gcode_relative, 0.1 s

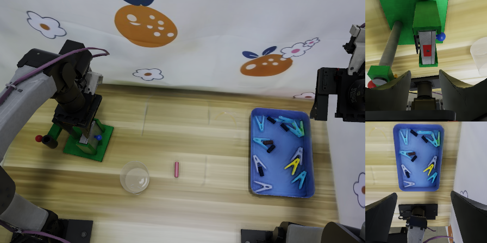R 272 -353 301, 42 1 -91, 1 -100 0, 87. L 259 249 132, -5 1 -100, -19 -98 0, 45. Camera 8 -34 862, 37 1 -93, 5 -100 1

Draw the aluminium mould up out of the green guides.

T2 G91 G1 X0.2 Y-0.4 Z-0.4 A0.0 B0.0 C0.0 S44.7
